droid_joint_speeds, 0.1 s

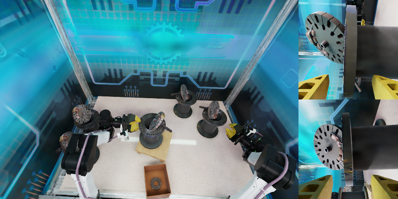R joints -39 117 50 64 -74 89, 422 -435 154, 81 58 -1, -3 2 -100, 42. L joints -3 109 54 61 85 82, 375 117 225, 3 -100 0, -3 0 -100, 52. Camera -59 43 895, 68 3 -73, 5 -100 1

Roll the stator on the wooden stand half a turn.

[0.00, 0.00, 0.00, 0.00, 0.00, 0.00, 0.55, -0.05, 0.00, 0.01, -0.04, -0.01, 0.01, 0.51]
